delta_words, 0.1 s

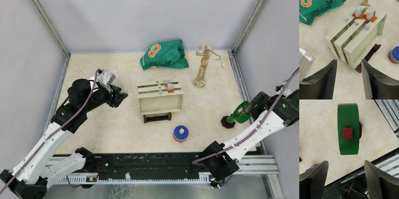R 412 712 330, 15 80 58, 79 26 -56, 60. L -136 652 415, 69 27 67, 71 -8 -70, 39. Camera 952, -3 87 50, 100 3 0

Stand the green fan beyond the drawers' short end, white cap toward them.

R right 1 down 1 away 1 tipaway 0 open 1 L right 0 open 1
